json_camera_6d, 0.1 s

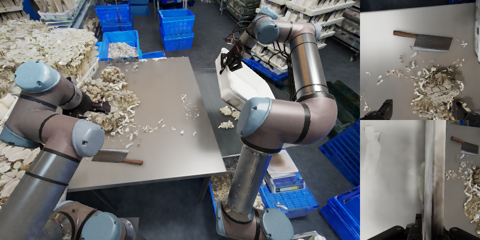R 225 -252 911, -46 59 67, -89 -35 -30, 11. L -336 -30 689, -3 22 98, -100 0 -3, 88. Camera 917, 1 -65 -76
{"right": {"position": [0.225, -0.252, 0.911], "rotation": [-0.053, 0.732, -0.679, -0.888, -0.345, -0.303], "gripper": 0.011}, "left": {"position": [-0.336, -0.030, 0.689], "rotation": [0.011, 0.976, -0.216, -1.000, 0.004, -0.031], "gripper": 0.088}}

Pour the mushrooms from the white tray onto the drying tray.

{"right": {"position": [0.225, -0.251, 0.908], "rotation": [-0.048, 0.731, -0.680, -0.895, -0.334, -0.297], "gripper": 0.000}, "left": {"position": [-0.336, -0.030, 0.689], "rotation": [0.011, 0.976, -0.216, -1.000, 0.004, -0.031], "gripper": 0.088}}
